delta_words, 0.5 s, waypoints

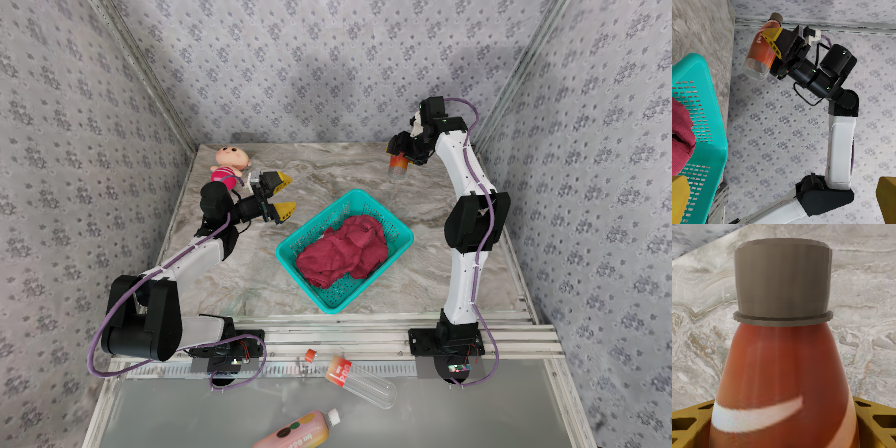R 197 677 650, -34 82 46, 90 42 -10, 54. L -122 608 449, 89 5 45, 2 -100 7, 93. Camera 855, 0 86 50, 100 1 0

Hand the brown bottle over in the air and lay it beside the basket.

R right 22 down 90 near 17 tipnear 16 ccw 11 tipright 24 close 42 L left 4 near 3 ccw 1 open 1
